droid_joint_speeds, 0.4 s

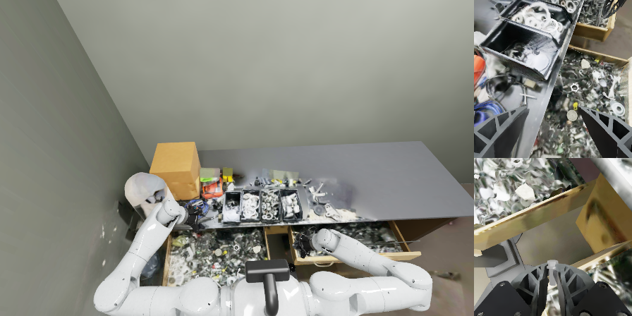R joints -48 -3 8 -118 42 20 23, 291 -243 128, 22 43 -87, 90 -44 1, 9. L joints 28 -5 -25 -108 -40 30 -61, 381 246 311, 18 -54 -82, -95 -31 0, 59. Camera -76 76 1334, 65 -1 -76, -4 -100 -2

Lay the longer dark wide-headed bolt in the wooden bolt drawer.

[-0.12, -0.05, -0.12, 0.66, 0.58, -0.38, -0.26, 1.00, 0.00, 0.00, 0.00, 0.00, 0.00, 0.00, 0.00, 0.25]
